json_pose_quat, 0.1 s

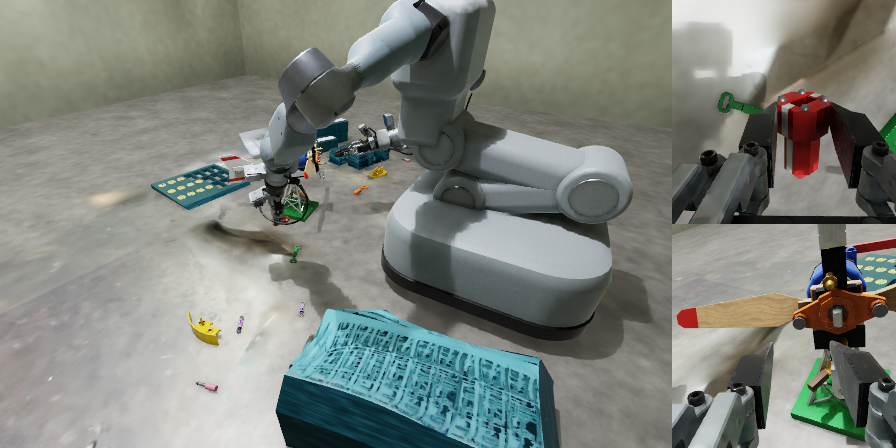R 343 -42 274, 77 58 -27, 56 -82 -14, 37. L 373 323 160, 27 -19 -94, 72 -61 33, 30. Camera -277 1069 770, 41 -73 -54, -87 -49 1
{"right": {"position": [0.343, -0.042, 0.274], "rotation": [0.233, -0.774, -0.194, -0.556], "gripper": 0.037}, "left": {"position": [0.373, 0.323, 0.160], "rotation": [0.147, 0.893, 0.417, 0.085], "gripper": 0.030}}

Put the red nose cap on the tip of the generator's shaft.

{"right": {"position": [0.334, -0.041, 0.285], "rotation": [0.260, -0.799, -0.184, -0.511], "gripper": 0.036}, "left": {"position": [0.348, 0.310, 0.185], "rotation": [0.207, 0.883, 0.412, 0.089], "gripper": 0.000}}
